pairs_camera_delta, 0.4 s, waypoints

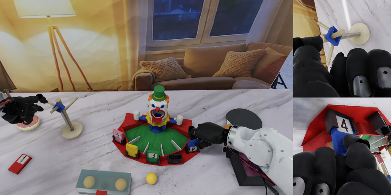R 183 171 727, -47 70 54, 19 68 -71, 7, tips -48 -119 188, -38 -134 192, -50 -116 104, -25 -109 113, -14 -106 107. L -367 30 658, 60 -15 79, -62 54 57, 35, tips -25 114 210, -11 149 210, -23 116 122, -2 109 119, 11 106 111. Camera 695, -1 -72 -69

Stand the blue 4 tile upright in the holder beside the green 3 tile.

R: position x=+0 y=-6 z=-6 rotation rx=-0.4 ry=+0.1 rz=+0.0 grip=-7 | L: position x=+74 y=-50 z=-30 rotation rx=+18.1 ry=+11.1 rz=+3.1 grip=-8 thumb thumb_x=+3 thumb_y=+4 thumb_z=-2 index index_x=+2 index_y=-5 index_z=-3
